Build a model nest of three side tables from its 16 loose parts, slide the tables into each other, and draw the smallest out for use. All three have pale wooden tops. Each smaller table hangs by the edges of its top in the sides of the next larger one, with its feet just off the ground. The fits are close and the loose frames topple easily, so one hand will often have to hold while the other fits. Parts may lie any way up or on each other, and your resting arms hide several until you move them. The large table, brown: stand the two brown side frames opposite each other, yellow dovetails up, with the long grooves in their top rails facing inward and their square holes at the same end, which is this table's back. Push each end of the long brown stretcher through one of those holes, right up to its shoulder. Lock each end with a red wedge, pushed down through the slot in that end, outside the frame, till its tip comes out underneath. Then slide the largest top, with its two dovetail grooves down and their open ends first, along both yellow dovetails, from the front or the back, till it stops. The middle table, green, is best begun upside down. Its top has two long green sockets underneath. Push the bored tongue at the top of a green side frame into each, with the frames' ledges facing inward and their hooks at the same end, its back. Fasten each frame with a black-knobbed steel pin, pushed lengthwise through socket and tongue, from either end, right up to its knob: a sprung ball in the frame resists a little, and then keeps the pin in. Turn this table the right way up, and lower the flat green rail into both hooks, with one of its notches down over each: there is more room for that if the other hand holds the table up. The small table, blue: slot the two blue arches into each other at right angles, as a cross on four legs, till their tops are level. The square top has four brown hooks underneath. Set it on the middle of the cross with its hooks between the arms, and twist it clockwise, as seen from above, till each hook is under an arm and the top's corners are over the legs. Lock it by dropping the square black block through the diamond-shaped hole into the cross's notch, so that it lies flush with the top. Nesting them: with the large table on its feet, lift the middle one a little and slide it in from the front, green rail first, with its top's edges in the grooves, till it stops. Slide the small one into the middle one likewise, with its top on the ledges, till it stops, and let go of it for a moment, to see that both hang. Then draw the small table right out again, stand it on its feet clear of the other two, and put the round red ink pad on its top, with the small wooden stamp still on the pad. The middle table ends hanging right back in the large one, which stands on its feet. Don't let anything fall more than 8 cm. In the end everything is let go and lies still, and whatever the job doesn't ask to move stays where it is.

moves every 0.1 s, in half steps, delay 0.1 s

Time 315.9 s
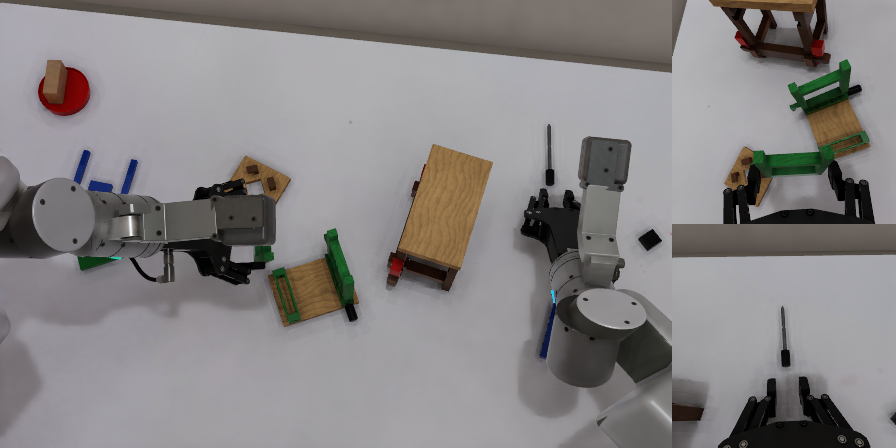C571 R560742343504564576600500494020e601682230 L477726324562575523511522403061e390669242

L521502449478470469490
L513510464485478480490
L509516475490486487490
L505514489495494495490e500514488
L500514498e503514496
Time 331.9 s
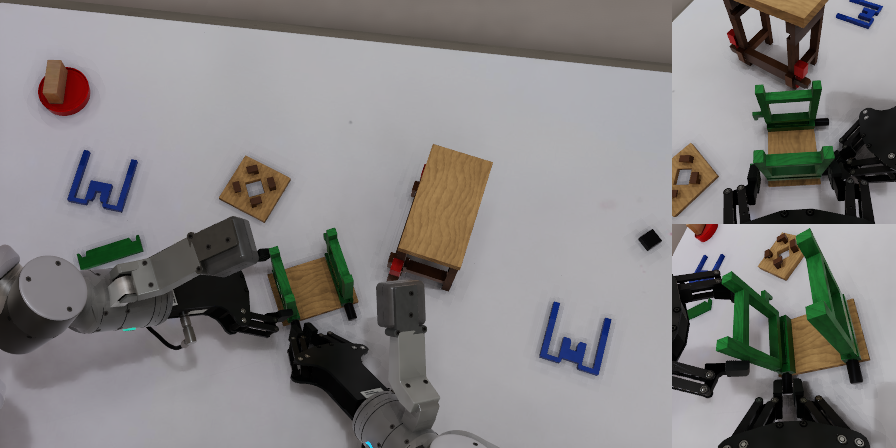C571 R487746304446553565582550528009e589701220 L482734314572564526532502405061e386672232

R497498510
R497498510
R499498510 L501502496
R499496508 L501502494
R501496506 L503502494
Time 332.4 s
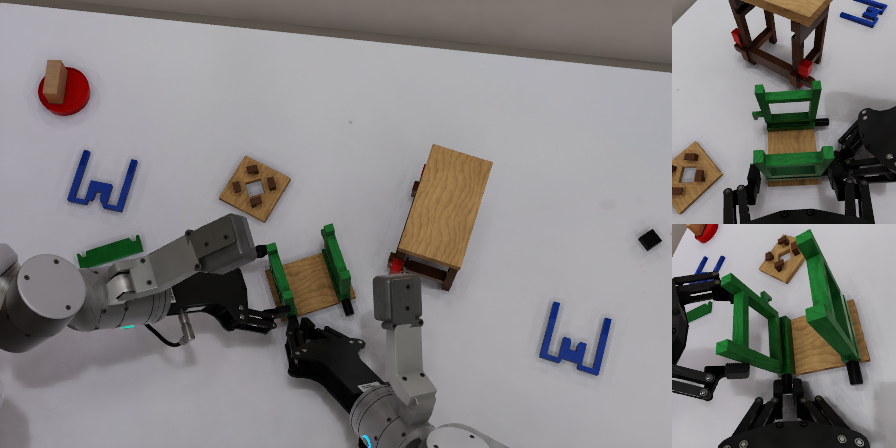C571 R486746306446554565582550528009e588701221 L481734315572564527533502406061e386672232

R501498506 L503502492
R501498506 L503502492
R501496506 L503502492
R503496504 L505502491
R503496504 L505502491
R503498504 L505502491
R503498506 L505502491
R503496506 L505502491
R503496504 L505502491
R503496504 L505502491
R503498504 L505502491
R503498506 L505502491
R503496506 L505502491
R502498502502500502514 L505502491
R502498500502500502512 L505502491
R502498500500500500509 L505502491
R504500497 L503502494
R507496493 L501502496
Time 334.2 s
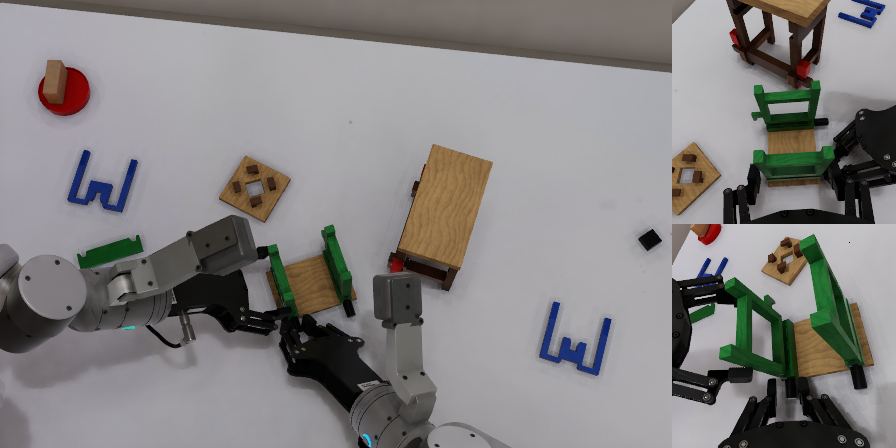C571 R486745306445553565582550529019e589701221 L481734314572564526532502405061e386672232

R511494490
R518486482
R525482473
R524474471505496495500
R522468469511492489500
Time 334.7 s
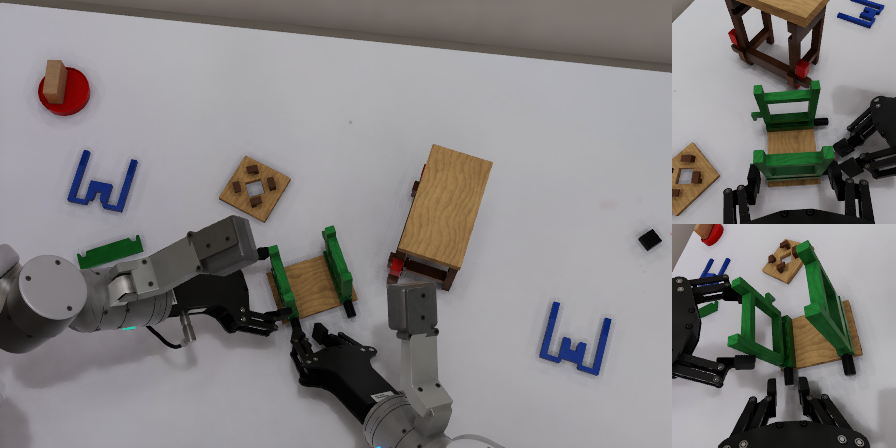C571 R490741302445553565582549530019e593699219 L481734314572564526532502405061e386672232

R511466476519484477500
R502462486528478470500
R495460493537472461500
R490464497540466454500
R486466500542464452500 L500494498
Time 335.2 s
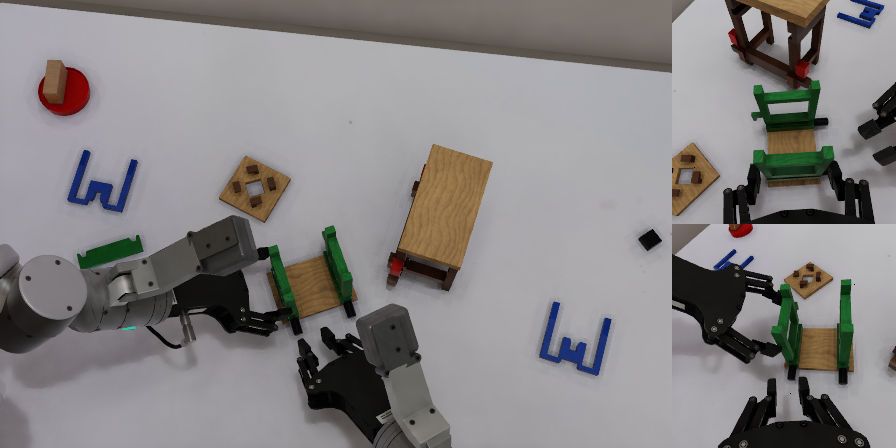C571 R491731299446551568583516554019e598693221 L481734314572564526532502405061e386672232

R486468502544464452500 L500488498
R484474500542464452500e502470534 L490470499494498497490
R484476500542466452500e501468534 L482452504491494495490
R484478500542466454500 L459430513481488492490
R484480500542464454500 L443418512468486488490
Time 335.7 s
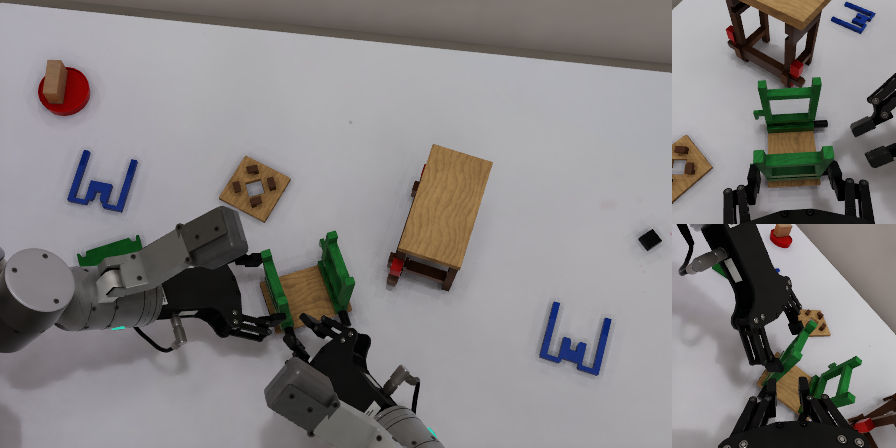C571 R488724300446547570555456571019e598683231 L479730311573565520534491406061e385670231

R484486500544464452500 L428420520466482488490
R484488500544464452500 L426428518464480489490
R484496502540466454500 L442446516473486492490
R487500506539470457500 L458458518483490494490
R487506508529476464500 L480472515495494495490
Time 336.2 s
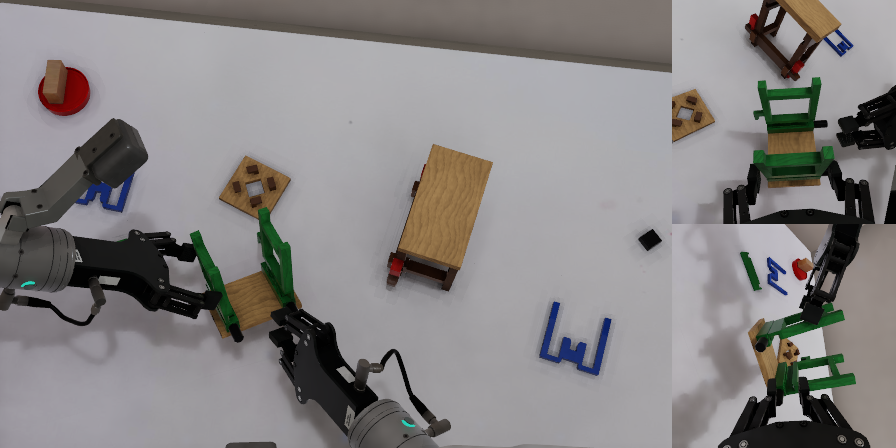C571 R483720300442542570505416555019e596669243 L464716310577563508543458420061e383663230

R487508510523482473500 L492480515
R491508509514490484500e486488514 L499486510
R495510507505496493500 L499488508
R498506502 L499486510
L499486510
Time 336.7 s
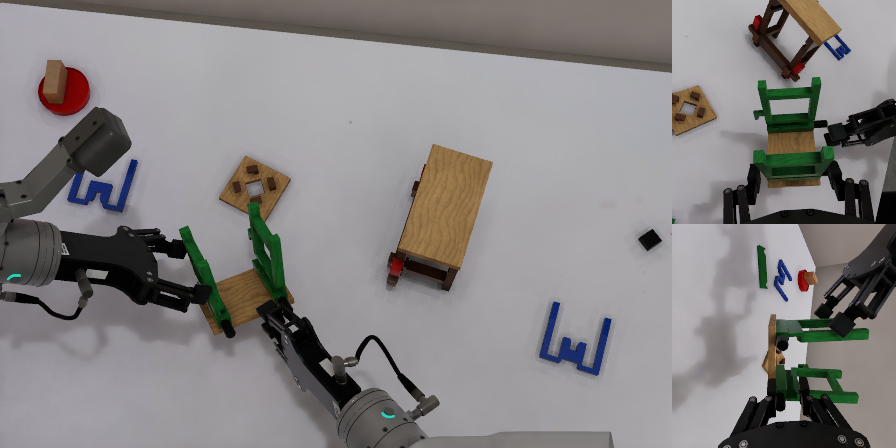C571 R480721303442542570485410541019e592663249 L463715311578562508543456422061e382662230

L499486510
L499486510
L499486510
L499486510
L499490506
L499494504
L498496502
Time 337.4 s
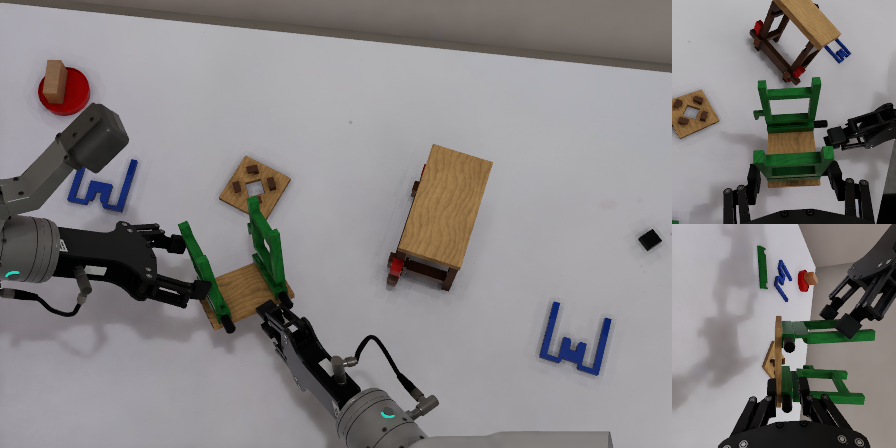C571 R480721302442542570485410541019e592664249 L463714312578562509544457421061e382662230

hold
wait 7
R498502500498502502495
R498506500499502504495
R497508504499504506500
R497510506497506508500
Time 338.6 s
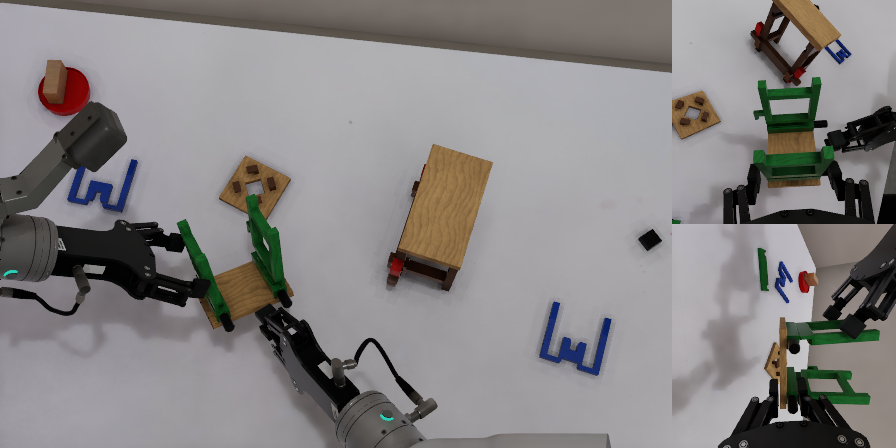C571 R480722302441541570487410542016e592665248 L462713312578562509544457421061e382662229

R491510509499504506500
R490508513
R488506518
R488508520
R488510520
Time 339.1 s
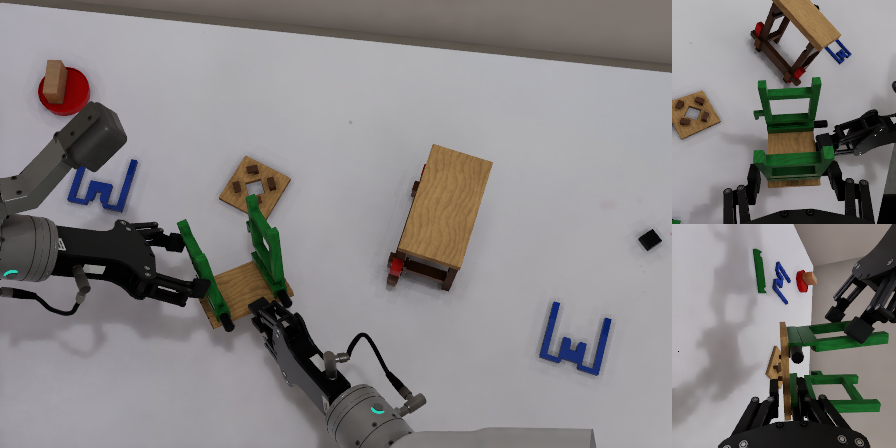C571 R477724305441539571491410543015e590668249 L462713312578562509544457421061e382662229

R488510518
R492506513
R495504509
R499502504
hold
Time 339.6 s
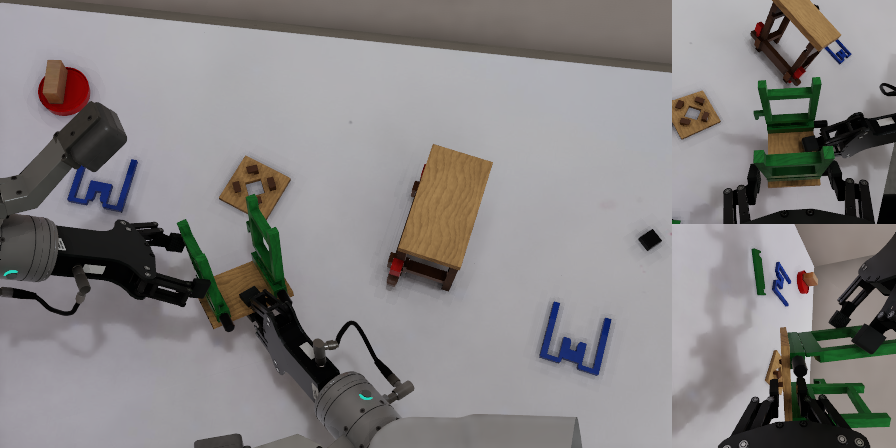C571 R475726308441539571491410543015e587670250 L462713312578562509544457421061e382662229

hold
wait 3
R500500502500500500484
R500500502500500500484
R500500502500500500494
R500500500500500500494
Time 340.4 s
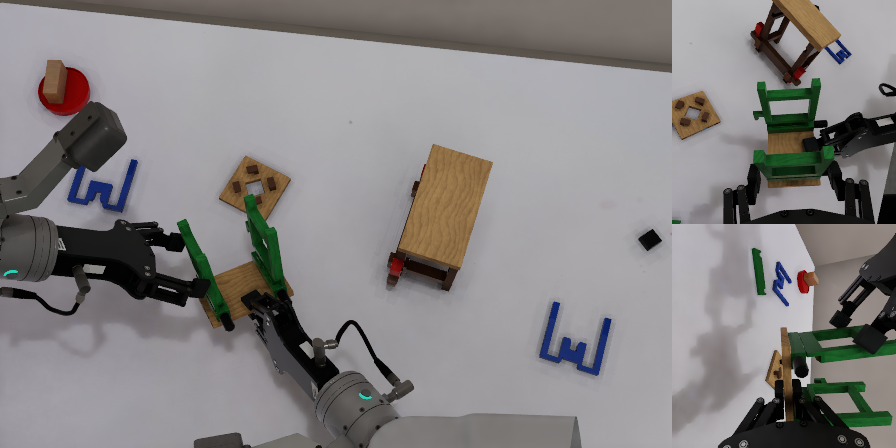C571 R475726308441540571491410543007e587670250 L462713312578562510544457421061e382662229

R500500500500500500494
hold
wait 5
L500502500498500500514
L500502500498500500513
L500500500500500500510
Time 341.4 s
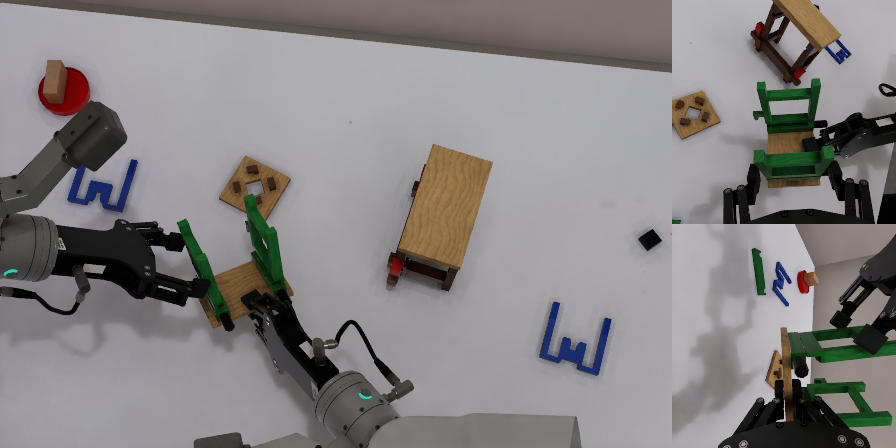C571 R475726308441540571491410543007e587670250 L462713312578562509544457421066e382662230

hold
hold
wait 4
L496496499
L492490499
L486476498
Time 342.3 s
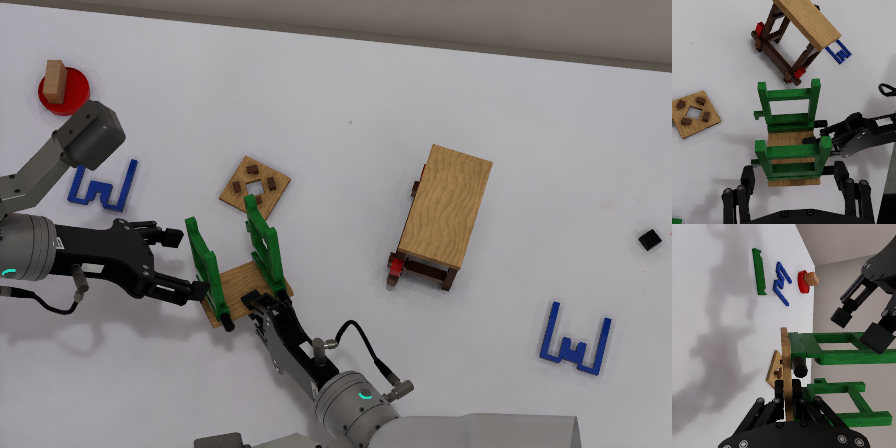C571 R475726308441540571491410543007e587670250 L462712312578562509544457421072e382662229

L480466499
R504496499493500505494 L468474504501502508500
R508494497487502510494 L459488509502506516500
R518488496476506519494 L445520523506512531500
R519486489463508527494 L438552532508516543500
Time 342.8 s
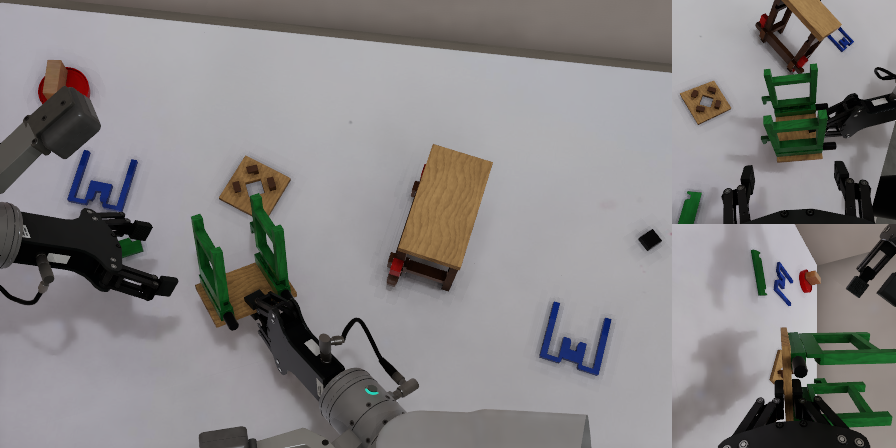C571 R476726307440542568497414550007e589670248 L453709313571570507545463419072e382660230

R527482490456512534494 L435580541509520551500
R528478486451512541494 L427600546512526561500
R532482486447512541494 L439594540509524555500
R533482488447512541494 L448580535506520548500
R533484488449512541494 L463558523504514534500e517490534
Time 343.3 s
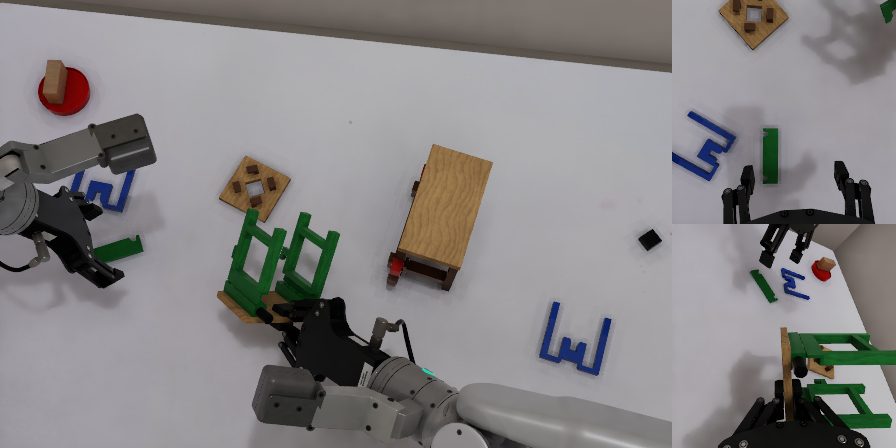C571 R483723303430549553527449582007e601671238 L434732323529596506538494408072e388663242

R533486488449514539494e531518447 L480538513503510522500e511484523
R533490488449514539494e528518450 L483516508502504512500
R533490490449514541494 L498504502
R535494489447512539494
R535494489447512539494
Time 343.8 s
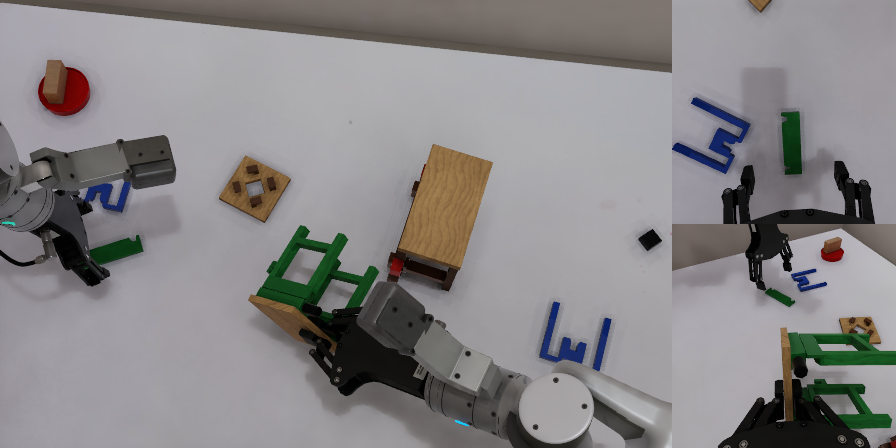C571 R491720298418543538545509589007e608674226 L430739326516598506533500406072e390661246

R537496491449514539494
R535498489449514539494 Le499482504
R535500489449514539494 Le499480506
R535502487447512539494 L492500501
R537506487446512537494e505518465 L496500501
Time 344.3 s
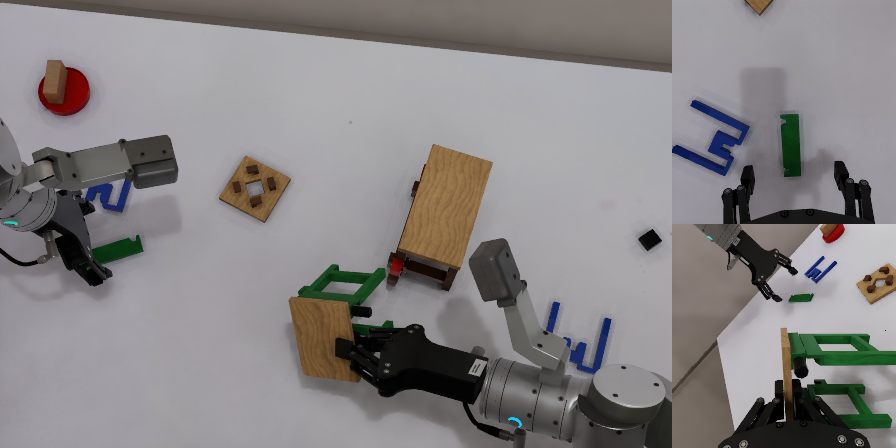C571 R499719294408526530539565565007e612675218 L430739326516598506533500406072e390659247

R535506487446512537494e503520465
R535506487447512539494
R535510487447512539494
R533512490452512535494 Le501484504
R527512490460510530494 Le501482504
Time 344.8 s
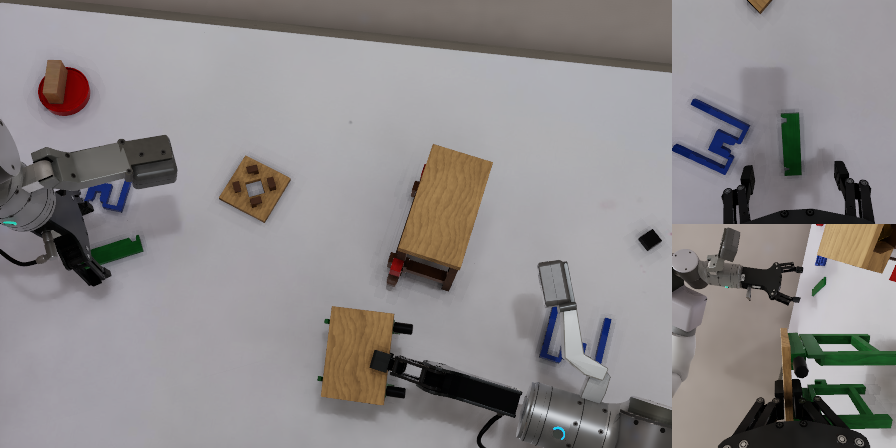C571 R507720291405506532513597520007e612678211 L430739326517598506533500406072e390659247

R519508491470506520494 L494498501
R513508492481504513494
R508502497491502505494
R504502497
hold
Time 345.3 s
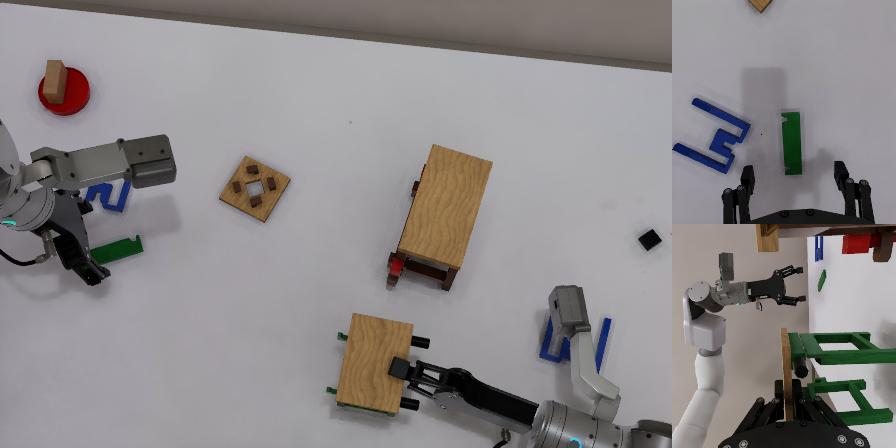C571 R511721290406500535500600500007e613679209 L430739326516598506533500406072e390657247

hold
hold
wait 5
L502506500500500500460
L502512502500500500460
L506520501500500500473
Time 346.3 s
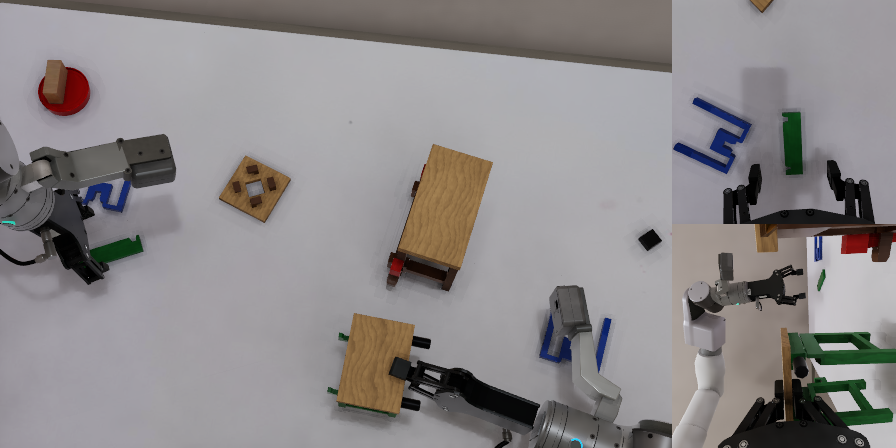C571 R511721290406500535500600500007e613679208 L430739326516598506534501406050e390657247

L508526499500502500492
L508530499
L508532499
L508530499
L506528499
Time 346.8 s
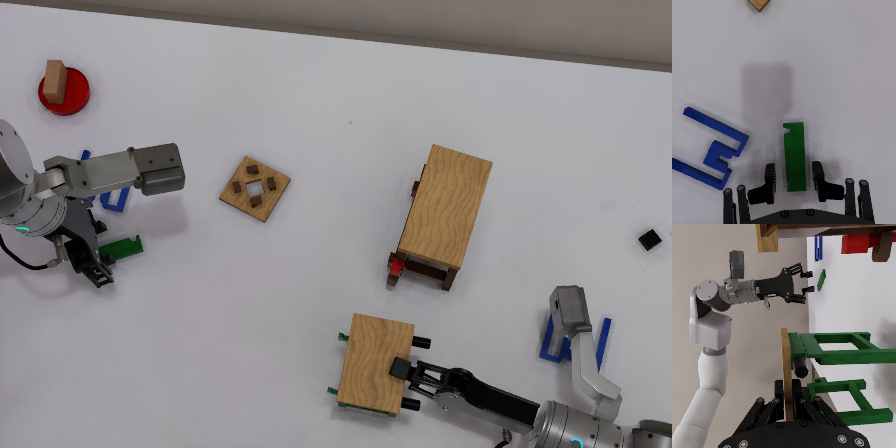C571 R511721290406500535500600500007e613679208 L431745327516598507533501406033e391659249

L504520499e505498509
L504514497e505494507
L500504500
hold
hold
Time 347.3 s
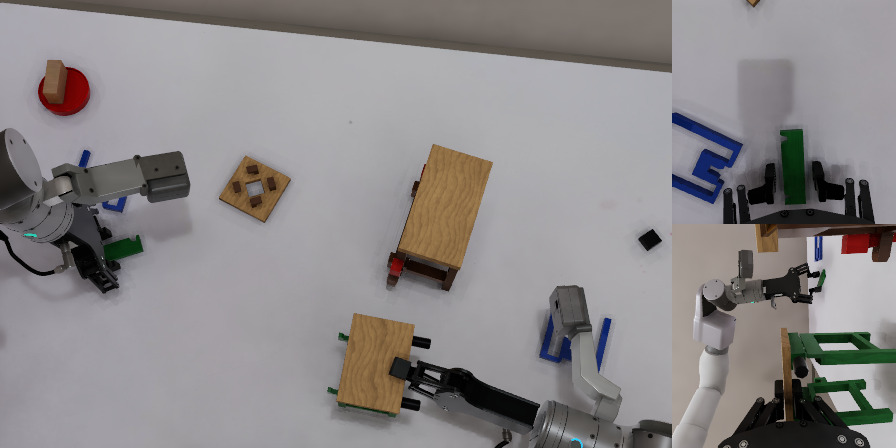C571 R511721290406500535500600500007e613679208 L431749327516599506533500406033e392659250

hold
hold
L502502502500500500468
L502502502500500500468
L502502500500500500482
L500502500500500500482
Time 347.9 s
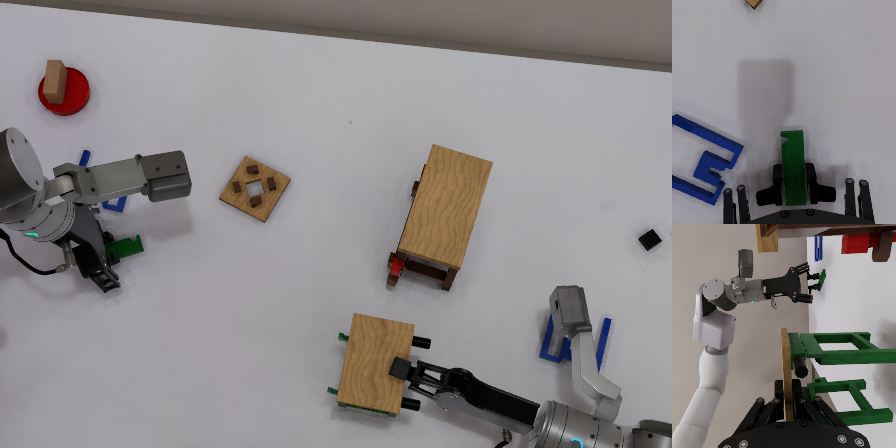C571 R511721290406500535500600500007e613679208 L432749327516598506533501406019e392659250

L500496500500500500482
L500488500
L509478493495496495490
L519470489490492489490
L538466481481486478490
L551464475474478471490
L566470467467472462490
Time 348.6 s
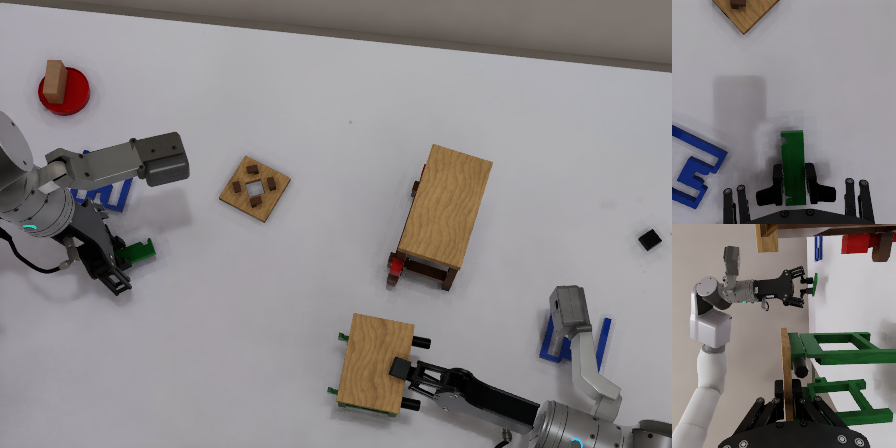C571 R511721290406500535500600500007e613679208 L438742323528596497539485409019e392658250

L579476457462470455490
L579484453459468453490e504514501
L579484453457468453490e501518496
L572488452458470457490
L578484451457470453490
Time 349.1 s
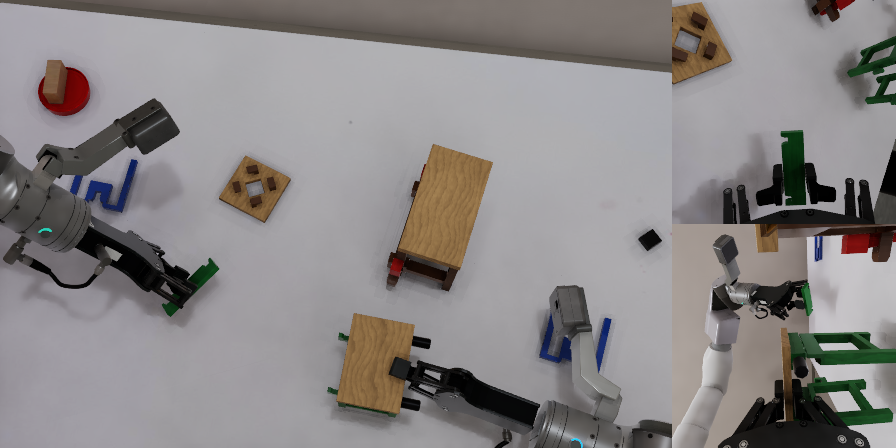C571 R511721290406500535500600500007e613679208 L460735312569570480545438436019e393662250

L578484449457470453490
L576486450458468455490
L578486447457470453490
L579486445457472453490
L574490452462476461490
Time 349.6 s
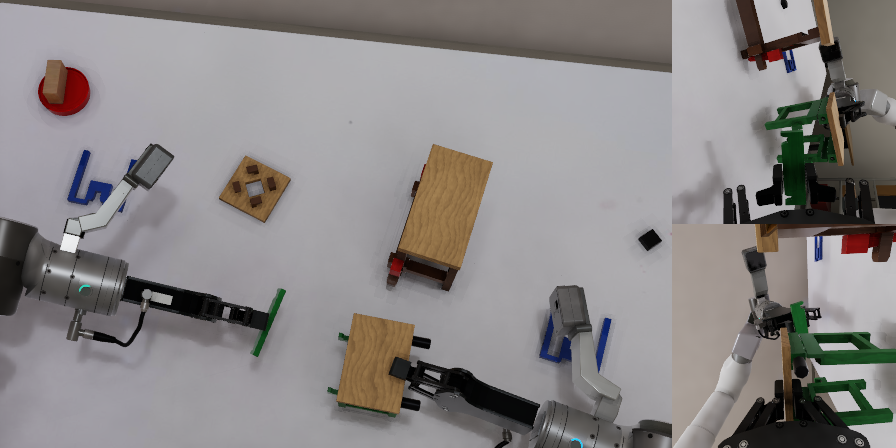C571 R511721290406500535500600500007e613679208 L481728301596525487521405478019e392672243

L573492454469480466490
L560494466479486477490
L547500472486494486490
L530496486495496493490
L519500491
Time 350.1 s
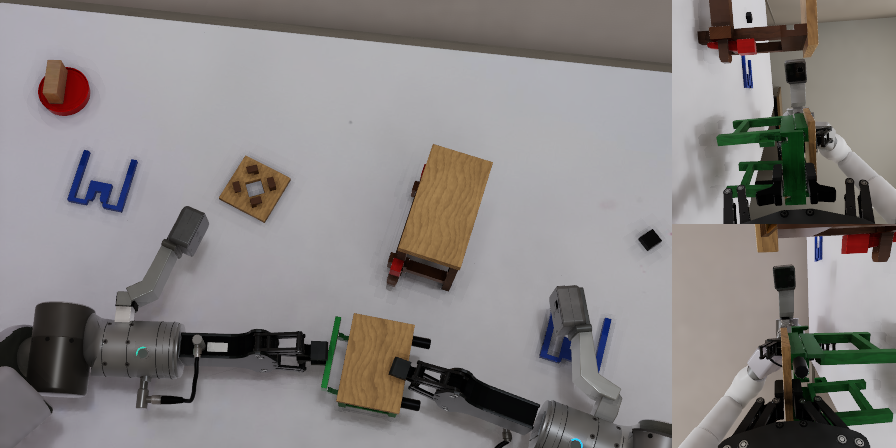C571 R511721290406500535500600500007e613679208 L496726293600501498501400500019e392680237

L508498497
hold
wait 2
L502500500
hold
L500502498
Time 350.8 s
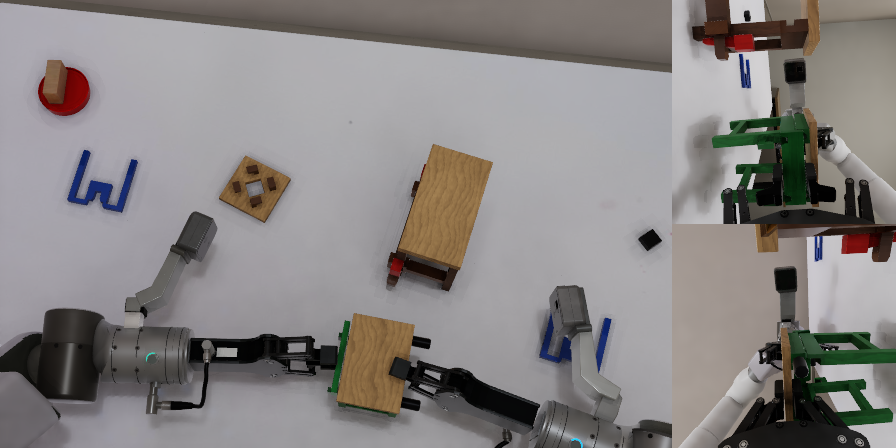C571 R511721290406500535500600500007e613679208 L498726292600500499500400500019e393680237

L500504498
L500506498
L499506496
L500508498
L500510498
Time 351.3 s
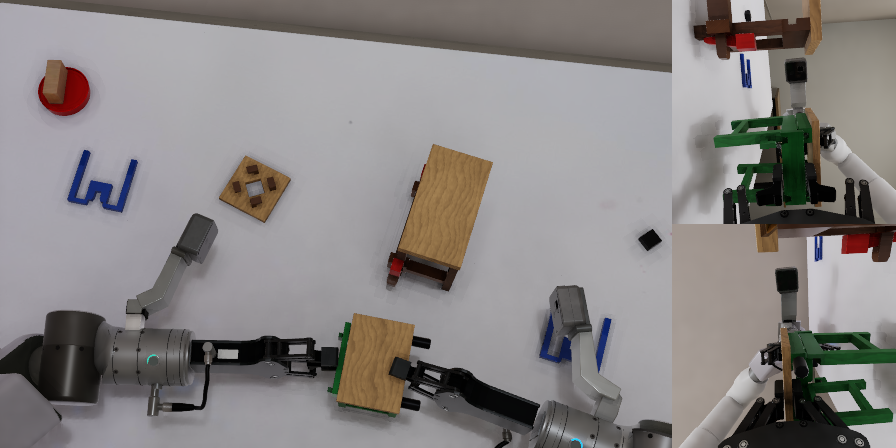C571 R511721290406500535500600500007e613679208 L498727292600500499500400500019e393681237

L500510498
L500508498
L500506498
L500504498
hold
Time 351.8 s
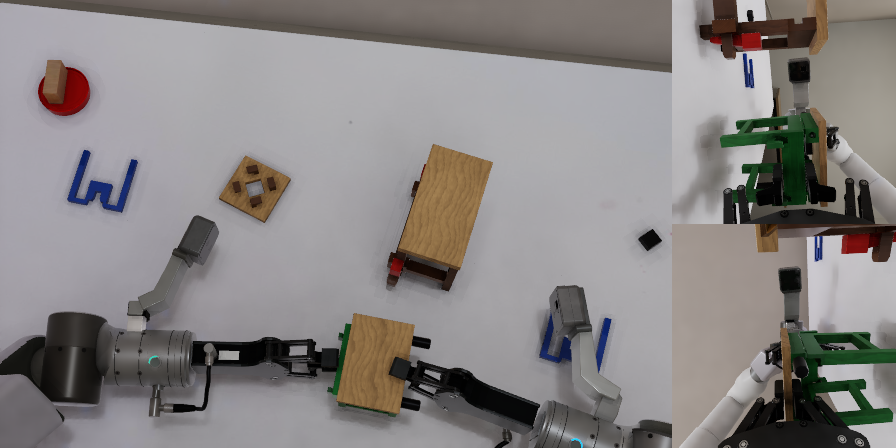C571 R511721290406500535500600500007e613679208 L498729292600500499500400500019e394682237

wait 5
L500502500
L500504500
L500506500
L500508498
L500508498
L500510500
L500508502
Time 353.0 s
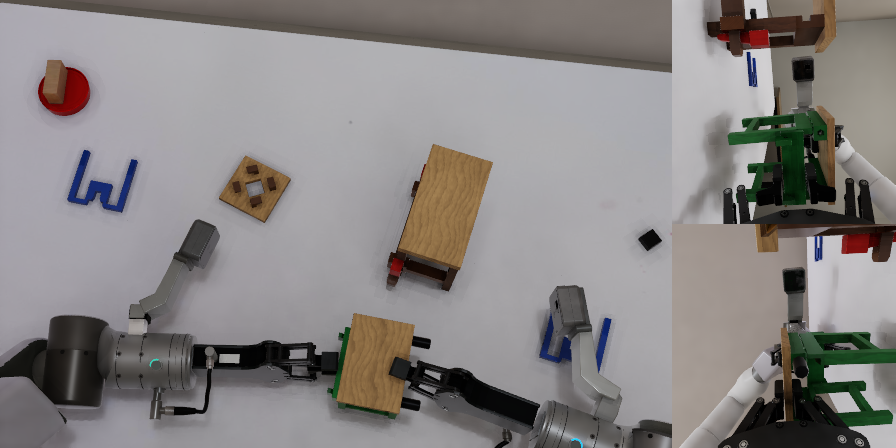C571 R511721290406500535500600500007e613679208 L498730292600500499500400500019e394682237

L500506500
hold
hold
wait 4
L498500500500500500540
L498500500500500500540
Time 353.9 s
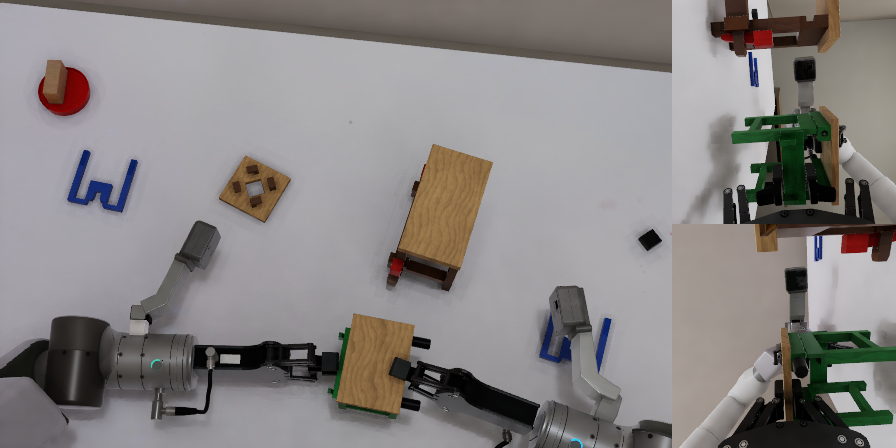C571 R511721290406500535500600500007e613679208 L498731292600500499500400500023e395683238

L498500500500500500540
L498498500500500500527
L492498501500500500513
L486498502500500500505
L472498502
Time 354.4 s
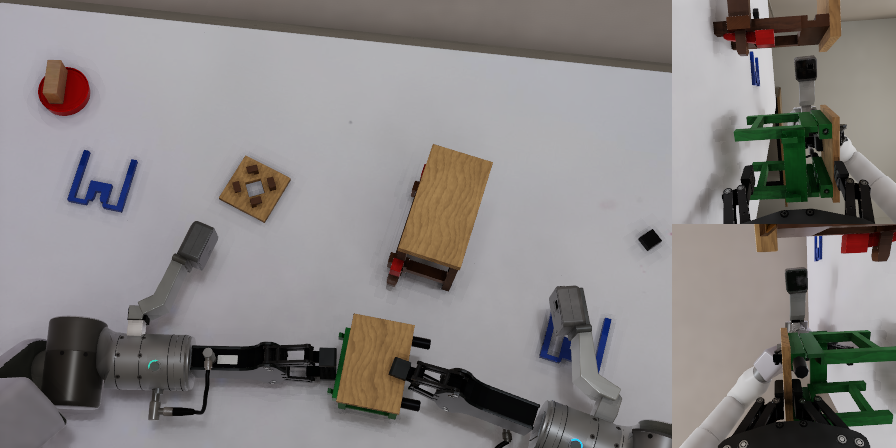C571 R511721290406500535500600500007e613679208 L497732292600500499500400500072e394683238

L462498501
R517498506 L459498508504502501500
R534496510502500500494 L463494513510506503500
R568494525506502497494 L480486529523514507500
R593492534506502497494 L493482541536520509500
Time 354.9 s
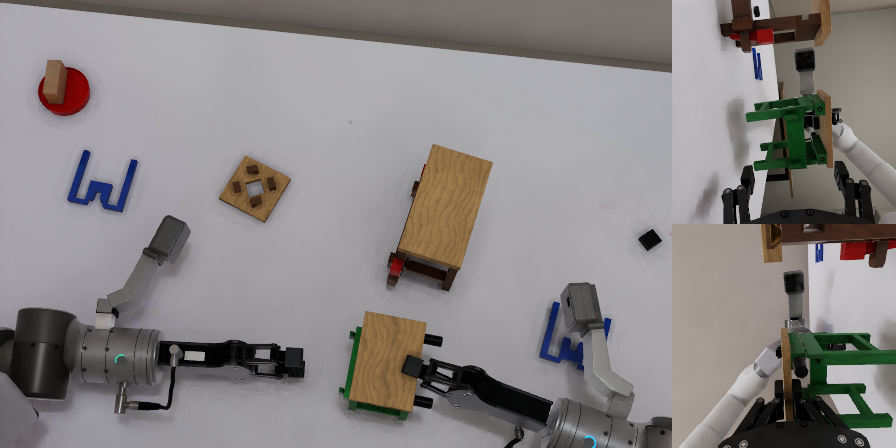C571 R516720291406499534500600501007e613678208 L489732292600502494502400494072e394680239

R620492553505506495494 L516474556548524512500
R634492565505506495493 L527472563556528515500
R626500582504510497493e489510524 L535464566560532512500
R612508596500514500494e477524539 L535466568560534512500
R571518592496514503493 L535468568558534514500
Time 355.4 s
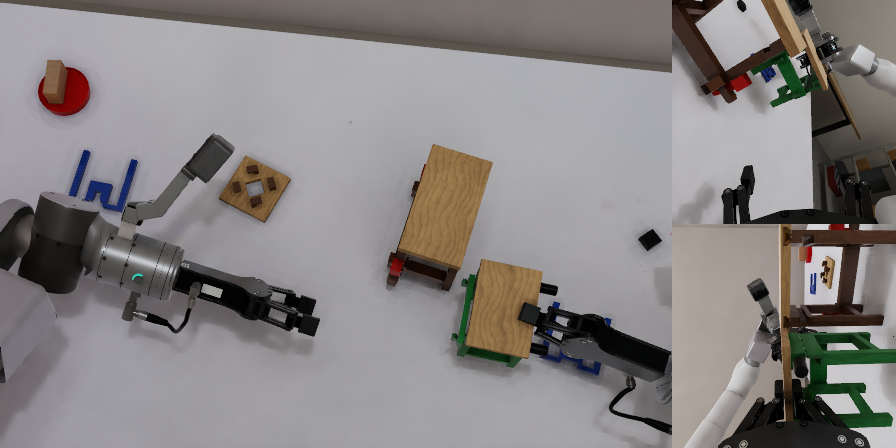C571 R545719305408500538502600504007e613676211 L493728305594523473506415448072e403677253

R542524589496514503493 L534466570558532514500
R505522568496510503494 L533466568560532514500
R486524550496508503494 L535468566560532514500
R481516527 L537466566558534514500
R485508512 L533468564559534516500
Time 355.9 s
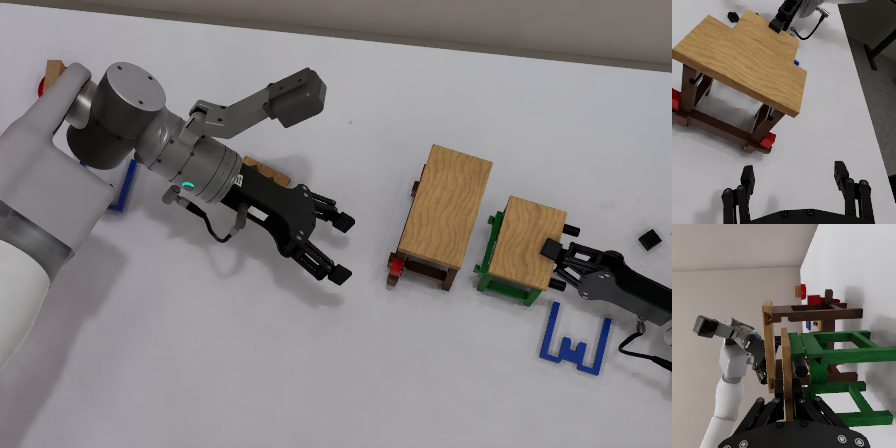C571 R550724322411499546499600500007e606682222 L501723321579552467493455411072e419668269

R495502505 L530474563557530519500
L532476558552528515500
L532482542542524511500
L529488533531516506500
Re503490506 L517496518517508504500
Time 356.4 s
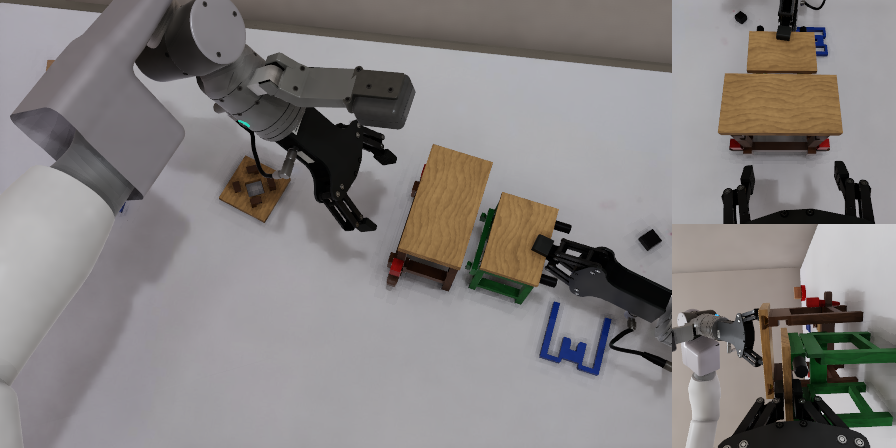C571 R549725323412499547499600500007e605683223 L509719334562575478472495404072e432657277

Re505488505 L513498506506504501500
L506500503
L504498501e502488502
Le500488502
L498498502
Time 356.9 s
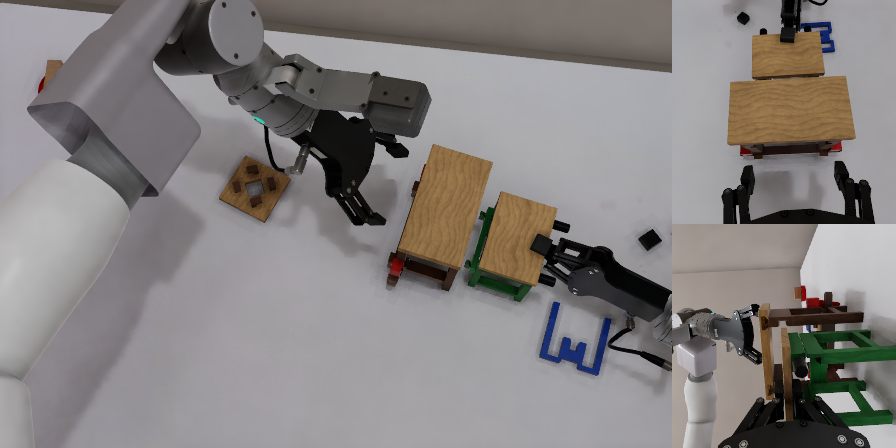C571 R548725323412499547499600500007e605681224 L511719335561576480469500405072e435655277

L502496502
L502494502
L502494502
L502494502
L502496502
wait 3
R498500502 L504500497
R496500503 L508504497
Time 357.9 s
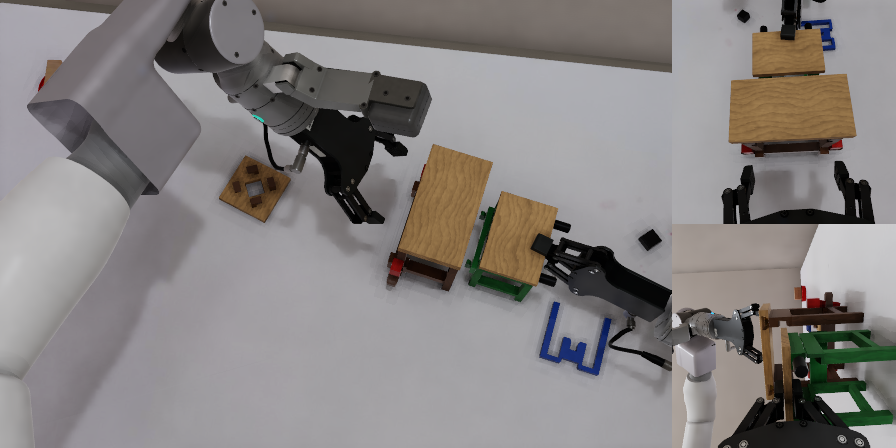C571 R549725323412499547499600501007e605681224 L511719335561577480469500405072e435655278

R491502505 L512510496
R485502506 L514516496
R481500507 L513520494
R480500505 L511518494
R480498505 L509516495e510494503
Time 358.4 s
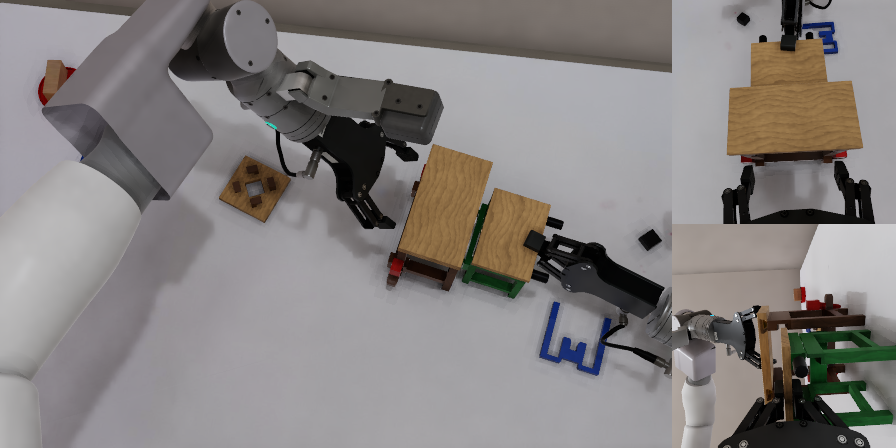C571 R546725325412499547499600500007e604682225 L514721335561577480469501405072e436656278

R484498504 L509514495e510490503
R486500504 L502510498
R488500504 L502504500
R490500503
R490500503
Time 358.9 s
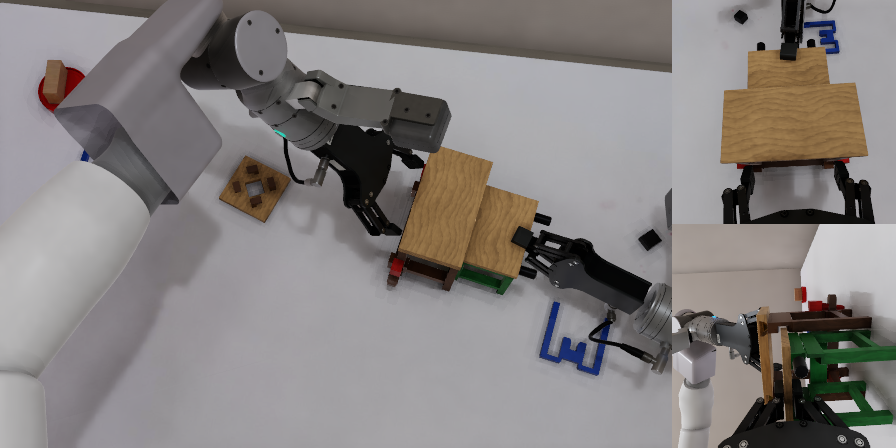C571 R543725325412499547499600500007e604682225 L515724334561577480469500405072e438655278

R494500501
R496500501e503492504
Re503492504
hold
hold
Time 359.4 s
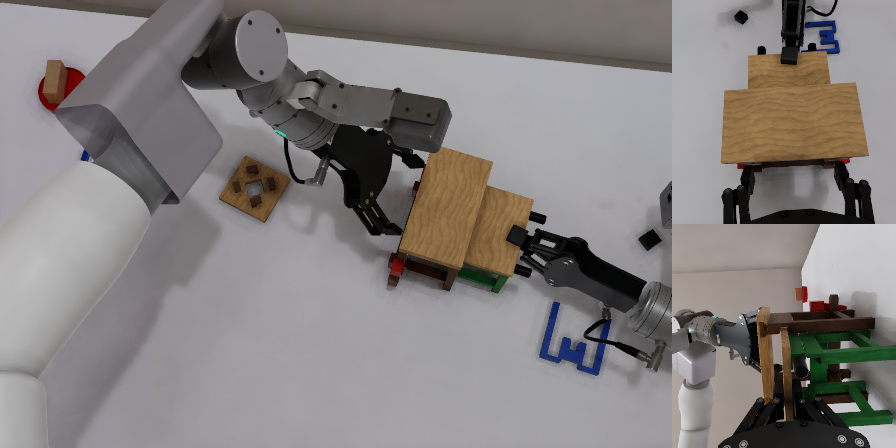C571 R542725326412499547499600501007e604682226 L516724334561577480469500405072e438655278

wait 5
R496500501
R492498501
R482500504
R477500507
R469500508
R467498508
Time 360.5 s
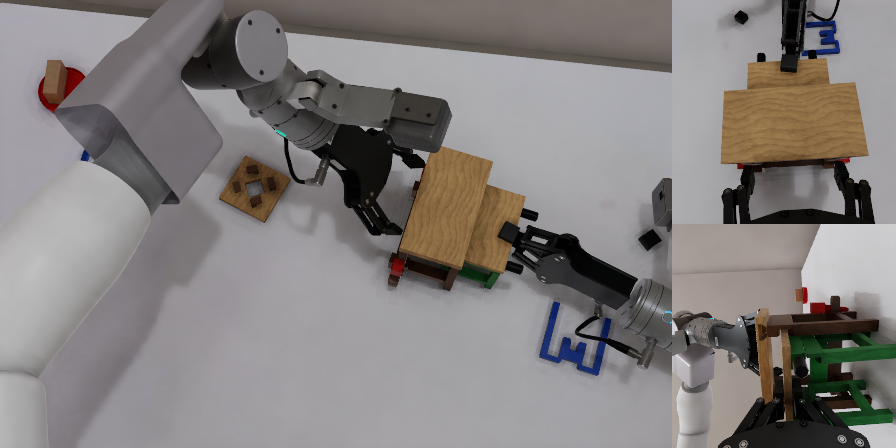C571 R540725327412499547499600500007e603682227 L516724334561577480469500405072e438655278

R467500508
R467500508
R471500508
R474500505
R482500504
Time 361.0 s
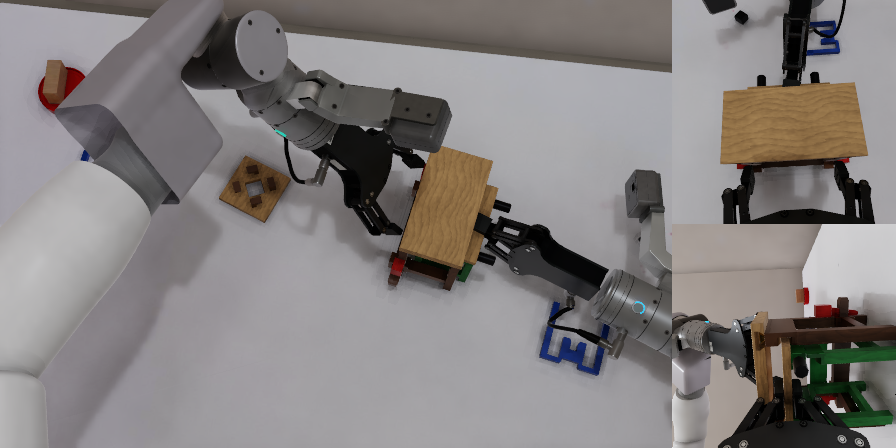C571 R533725329412499547499600500007e601683229 L516724334561577480469500405072e438655278

R486500502
R488500502
R490500501
R492500501
R494500501
